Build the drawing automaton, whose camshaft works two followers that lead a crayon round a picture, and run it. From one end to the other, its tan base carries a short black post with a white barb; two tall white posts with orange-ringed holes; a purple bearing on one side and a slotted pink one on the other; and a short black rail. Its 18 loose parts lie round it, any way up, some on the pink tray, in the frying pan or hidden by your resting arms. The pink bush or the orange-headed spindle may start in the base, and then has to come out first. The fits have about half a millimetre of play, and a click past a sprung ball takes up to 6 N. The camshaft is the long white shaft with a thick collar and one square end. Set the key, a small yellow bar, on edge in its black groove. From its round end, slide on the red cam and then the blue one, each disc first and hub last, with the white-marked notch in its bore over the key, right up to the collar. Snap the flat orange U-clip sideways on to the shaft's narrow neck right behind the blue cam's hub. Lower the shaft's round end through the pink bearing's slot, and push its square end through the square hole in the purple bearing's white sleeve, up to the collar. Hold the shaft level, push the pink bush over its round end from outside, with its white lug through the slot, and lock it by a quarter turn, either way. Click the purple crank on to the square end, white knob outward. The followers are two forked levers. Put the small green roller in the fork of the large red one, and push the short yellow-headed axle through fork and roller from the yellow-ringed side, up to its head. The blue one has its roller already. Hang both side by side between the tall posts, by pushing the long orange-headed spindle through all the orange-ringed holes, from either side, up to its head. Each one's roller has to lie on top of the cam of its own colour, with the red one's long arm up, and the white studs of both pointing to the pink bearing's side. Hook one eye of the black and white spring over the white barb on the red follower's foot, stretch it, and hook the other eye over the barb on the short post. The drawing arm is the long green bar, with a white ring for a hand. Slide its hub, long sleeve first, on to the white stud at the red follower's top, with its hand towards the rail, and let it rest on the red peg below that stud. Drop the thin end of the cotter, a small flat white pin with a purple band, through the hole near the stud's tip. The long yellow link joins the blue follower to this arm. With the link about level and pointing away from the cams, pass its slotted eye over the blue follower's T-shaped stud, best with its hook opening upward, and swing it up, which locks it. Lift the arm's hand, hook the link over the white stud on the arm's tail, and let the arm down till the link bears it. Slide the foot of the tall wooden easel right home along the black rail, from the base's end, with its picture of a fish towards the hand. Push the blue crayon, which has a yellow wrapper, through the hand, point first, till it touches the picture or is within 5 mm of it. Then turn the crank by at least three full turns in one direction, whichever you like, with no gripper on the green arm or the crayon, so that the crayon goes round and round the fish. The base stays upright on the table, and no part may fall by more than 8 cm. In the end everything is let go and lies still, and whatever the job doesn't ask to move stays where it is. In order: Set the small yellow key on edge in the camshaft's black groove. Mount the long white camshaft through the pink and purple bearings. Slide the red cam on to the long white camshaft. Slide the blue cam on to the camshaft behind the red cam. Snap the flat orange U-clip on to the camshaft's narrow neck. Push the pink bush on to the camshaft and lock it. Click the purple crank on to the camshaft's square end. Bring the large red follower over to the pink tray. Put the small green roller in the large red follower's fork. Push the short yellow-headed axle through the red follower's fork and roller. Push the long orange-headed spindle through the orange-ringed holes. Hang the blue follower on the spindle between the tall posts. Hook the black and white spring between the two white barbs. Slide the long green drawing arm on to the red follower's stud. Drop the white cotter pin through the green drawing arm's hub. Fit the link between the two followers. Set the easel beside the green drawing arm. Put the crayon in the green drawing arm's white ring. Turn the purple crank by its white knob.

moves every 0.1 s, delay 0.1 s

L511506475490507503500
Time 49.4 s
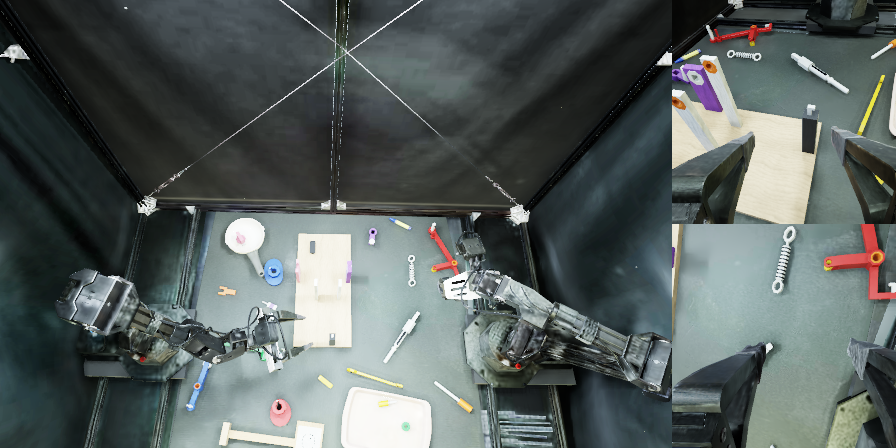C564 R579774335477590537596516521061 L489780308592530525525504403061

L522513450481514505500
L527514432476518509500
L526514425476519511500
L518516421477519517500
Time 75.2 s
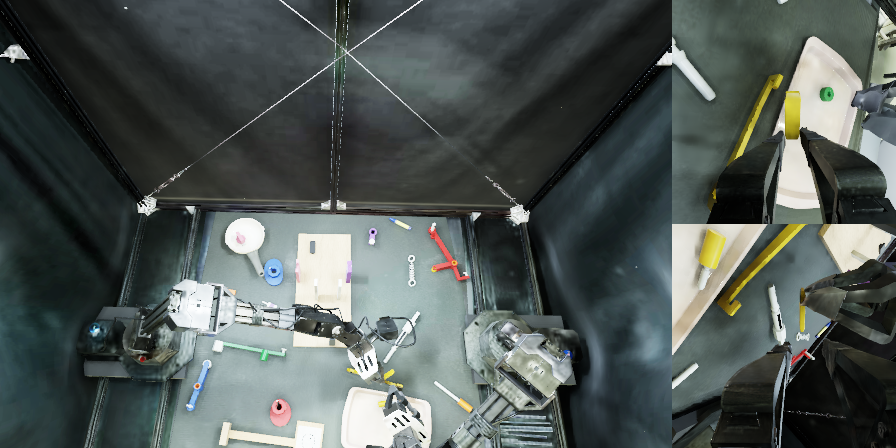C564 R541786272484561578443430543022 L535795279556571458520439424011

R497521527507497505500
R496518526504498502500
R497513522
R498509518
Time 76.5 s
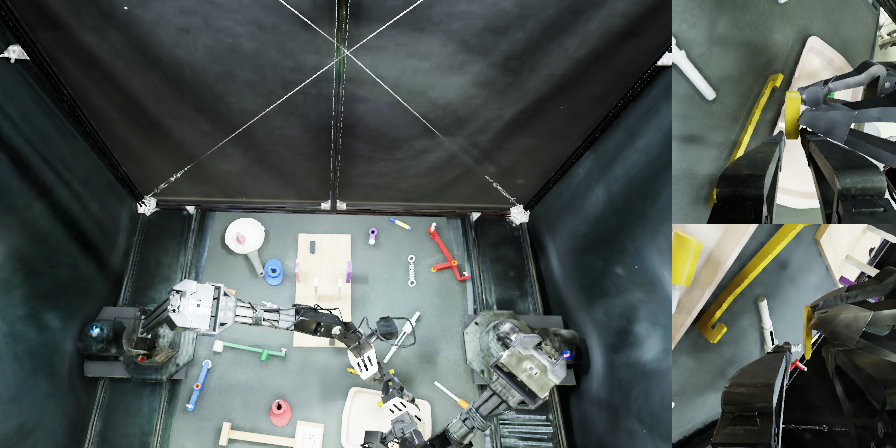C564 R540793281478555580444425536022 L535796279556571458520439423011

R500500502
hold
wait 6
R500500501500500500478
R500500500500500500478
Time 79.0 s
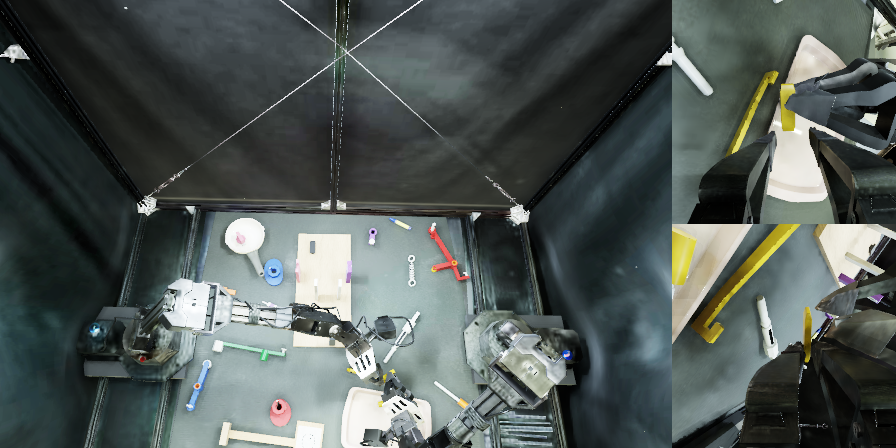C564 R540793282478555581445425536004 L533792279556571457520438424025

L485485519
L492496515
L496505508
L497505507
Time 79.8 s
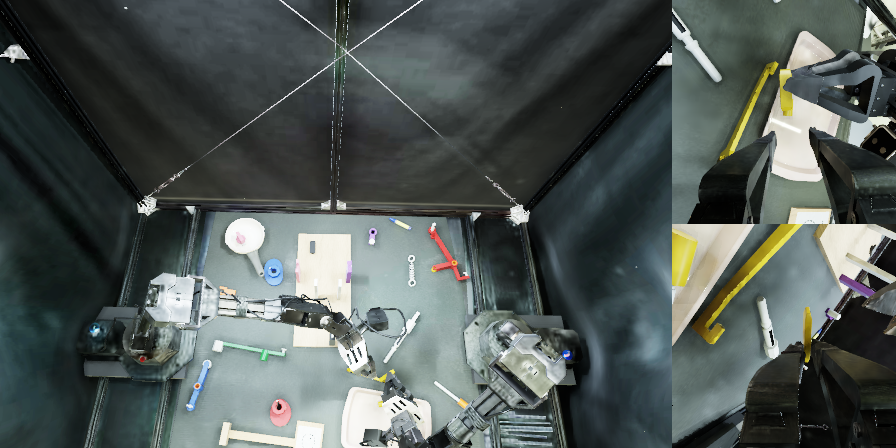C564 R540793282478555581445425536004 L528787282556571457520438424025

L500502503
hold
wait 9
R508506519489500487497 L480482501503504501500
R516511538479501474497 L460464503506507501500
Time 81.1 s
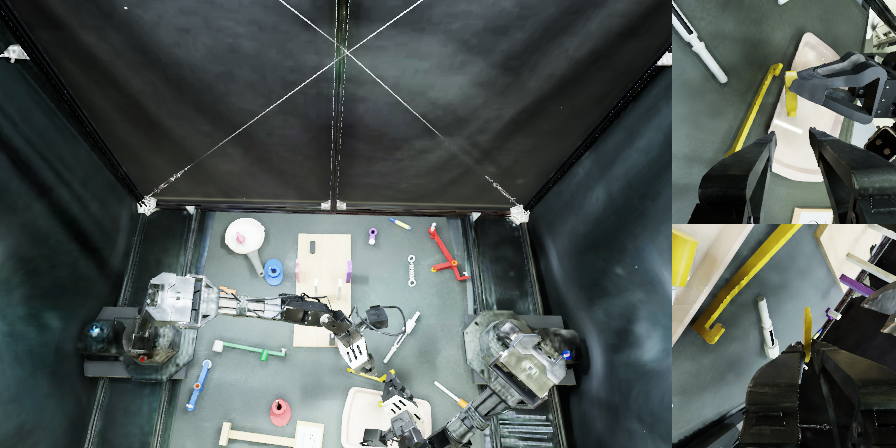C564 R540793282480557580443427537004 L527787284556571458520439423025

R522514553472504467497 L445452506509509501500
R525514556471505466497 L439453508510509502500
R527516552471504466497 L434461511511508503500
R527516550471504467497 L432467513512507504500
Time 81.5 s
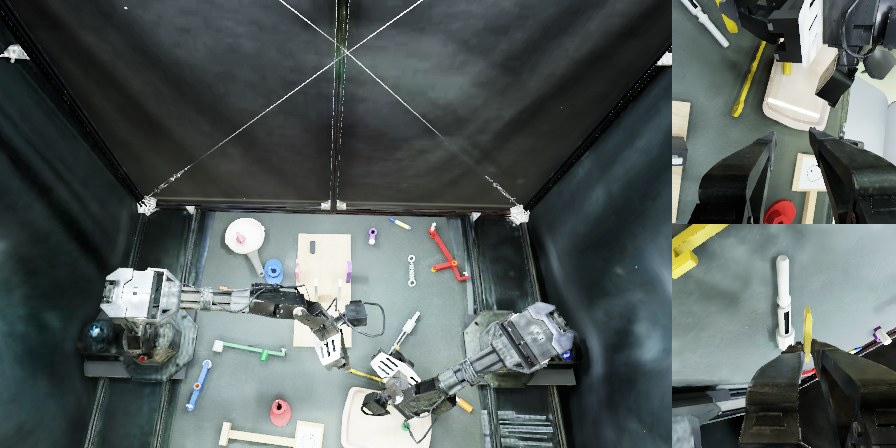C564 R546797299510581558422470555004 L509772286551576460511448415025

R519510531482504479496 L430474515513505505500
R510505511492503491496 L430478518513504505500
R503503496497500497496 L429484521513503506500
R501503496 L429489523514502506500
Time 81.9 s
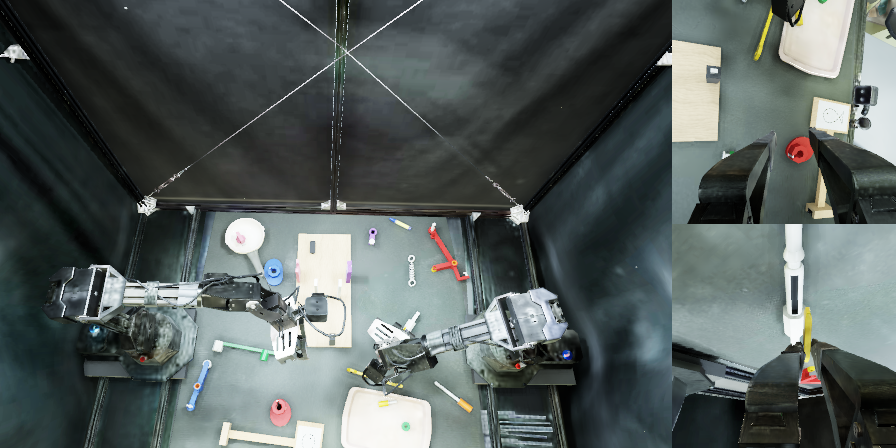C564 R552799311531586540421499562004 L485760291545584468506462408025

R501503496 L429494526514500506500
R501502497 L429498527515498507500
R500502497 L429503529515496507500
L430506530515495507500
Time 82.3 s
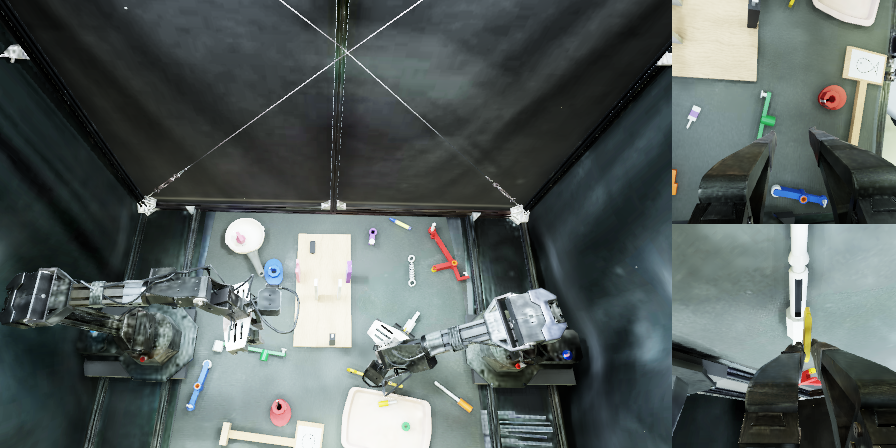C564 R552800310531586540421500561004 L459755300541590483506479402025

L431510531515494508500
L432512533515492508500
L457511522510494507500
L481509511505496505500
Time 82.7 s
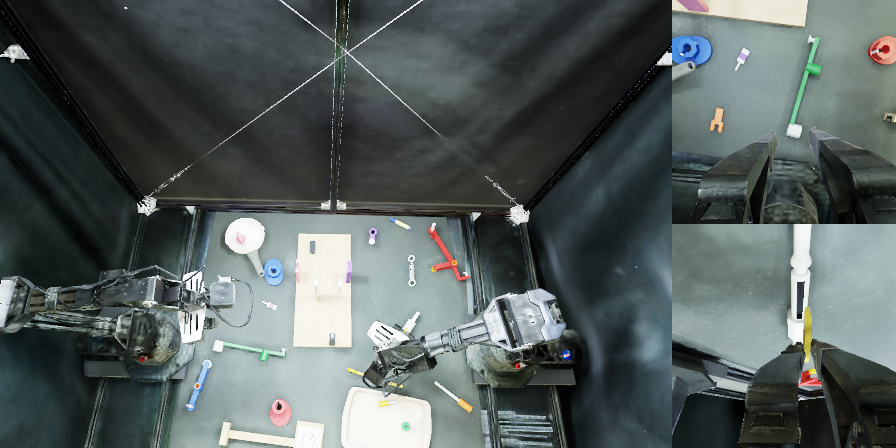C564 R552800310532586540421501561004 L435756311538593502512497401025

L497508503501498504500
L501507501500499504500
L502506500500499504500
L503506501500499504500
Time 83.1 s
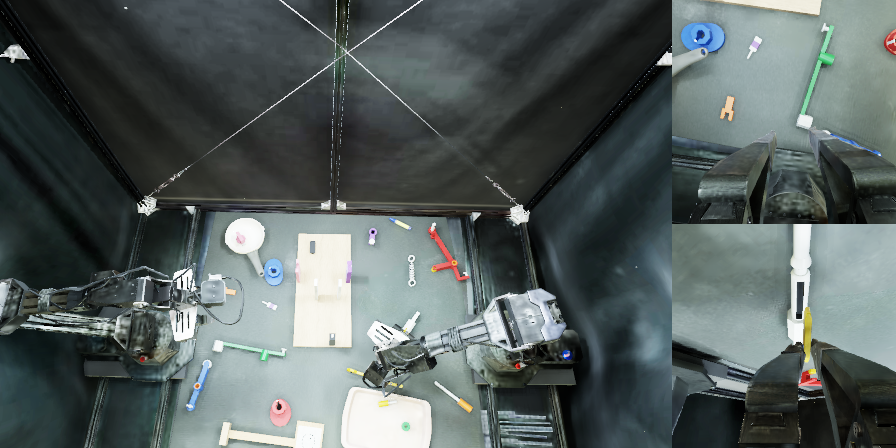C564 R552800309532586540421501561004 L432757312537593505514500401025

L502505500
L501503500
hold
hold
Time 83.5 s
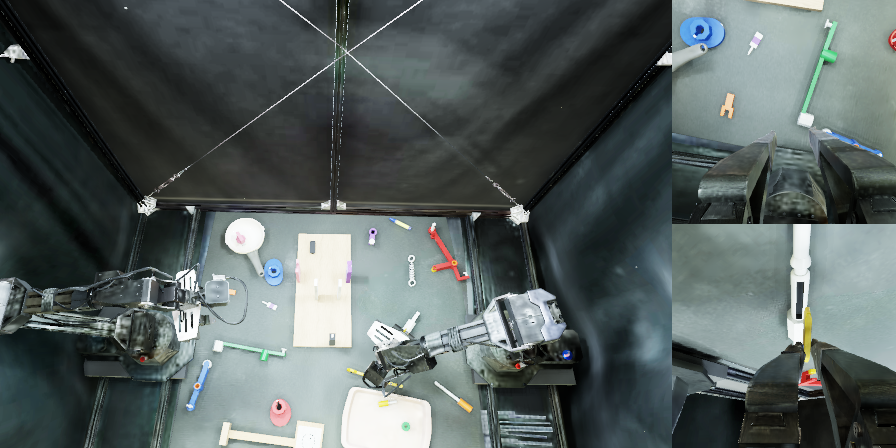C564 R552800309532586540421501561004 L432758313534594505515500401025

hold
hold
R501505499
R501509498
R502510498
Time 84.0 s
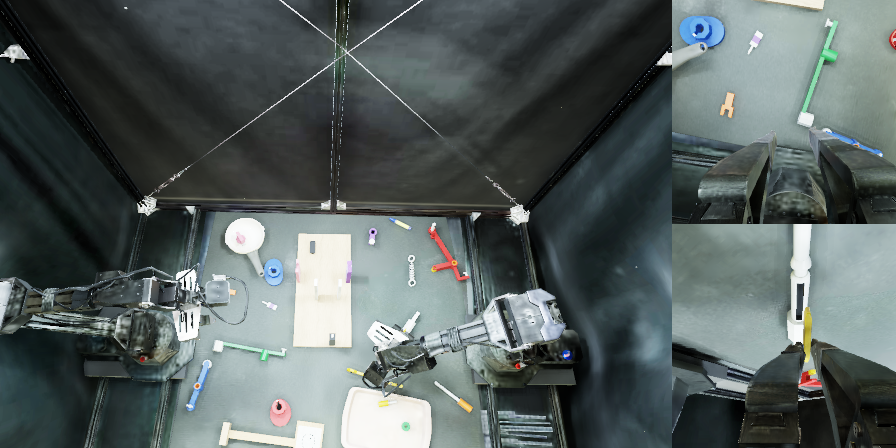C564 R552801309531586540421501561004 L432758313534594505515500401025

R503509498
R504507498
R505506499
R505504500
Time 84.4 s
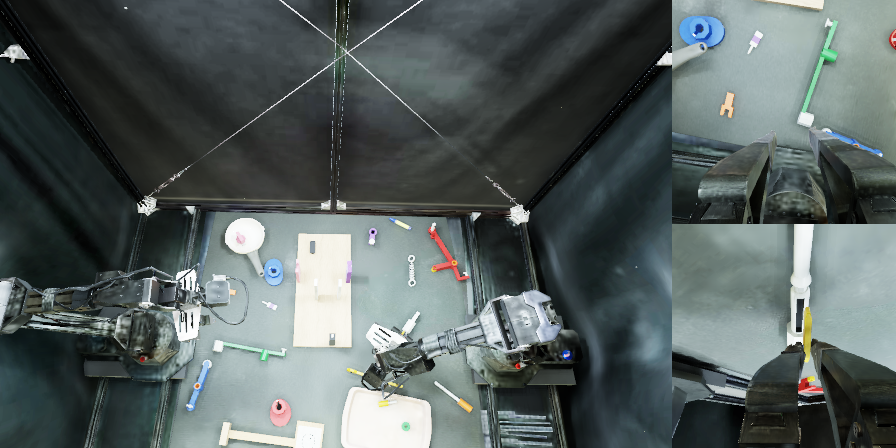C564 R551803308531587539420501560004 L432758313534594505515500401025

R505503501
R505503500
R505503500
R504502501
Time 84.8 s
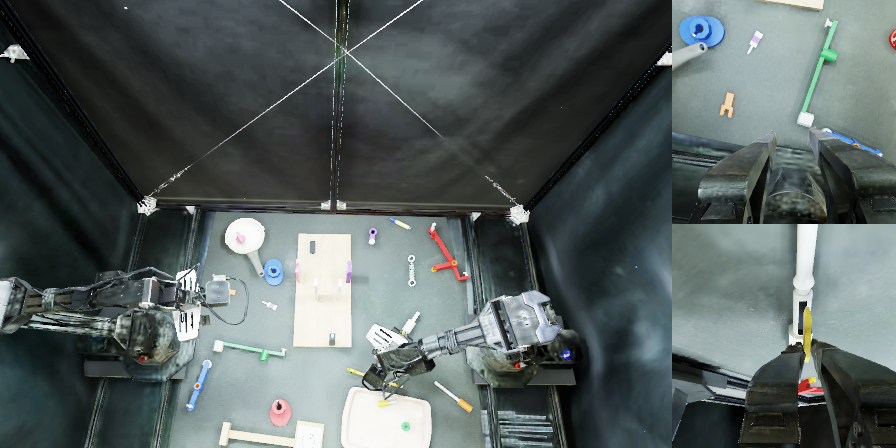C564 R552804308531586540421501561004 L432758313534594505515500401025

R502501500
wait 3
R500501500
R500503501
R500504500
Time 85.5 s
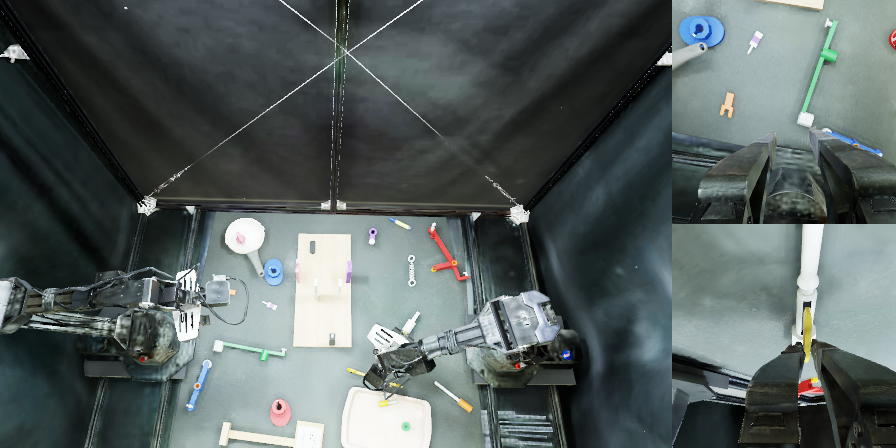C564 R553804308532586540421501561004 L432758313534594505515500401025

R500504501
R500503501
hold
hold
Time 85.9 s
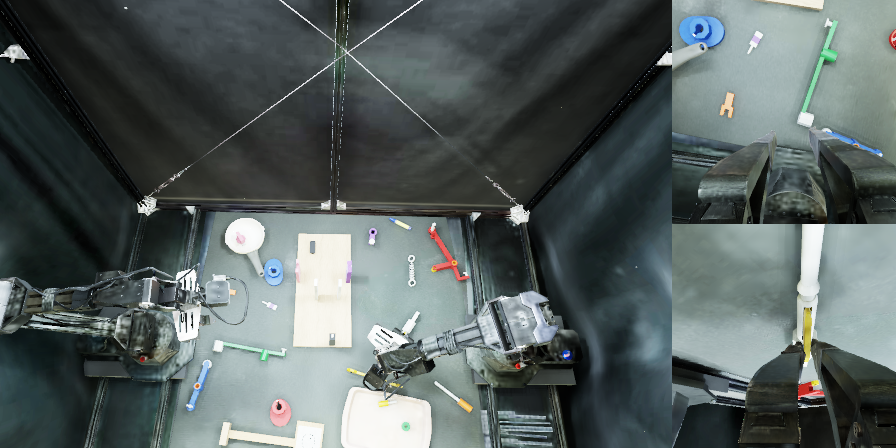C564 R553805308532586539421501561004 L432758313534594505515500401025

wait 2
R498500499
R497500498501499500496
R497500497499499502496
R496499497496498504496
R497500499492499507496
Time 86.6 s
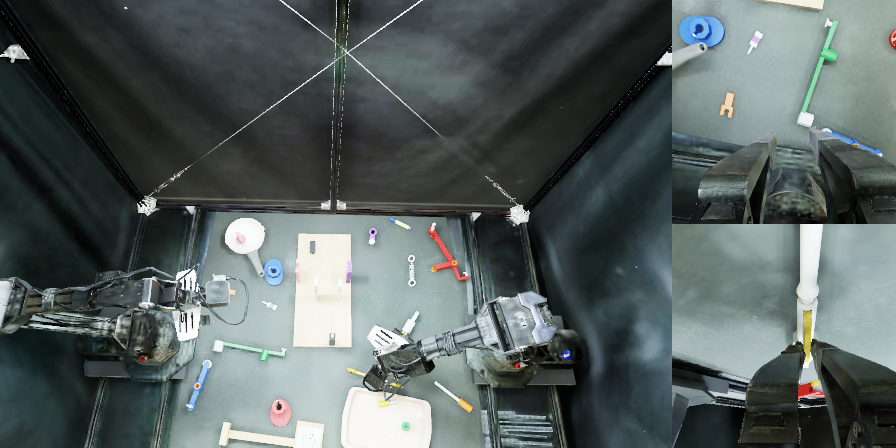C564 R553806308531586540420501561004 L432758313534594505515500401025

R498501500488499510496
R499502502486500511496
R500501502485500511496
R499501502487501510496
